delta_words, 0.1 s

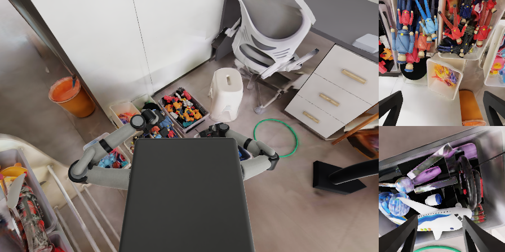R 189 1131 590, 1 100 2, -26 -1 96, 51. L -199 881 536, -21 95 23, -70 1 -72, 89. Camera 1392, 1 86 52, 100 -1 0

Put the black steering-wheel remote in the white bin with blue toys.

R left 8 down 6 away 18 tipnear 1 ccw 4 open 2 L left 5 up 22 away 3 tipaway 3 tipleft 3
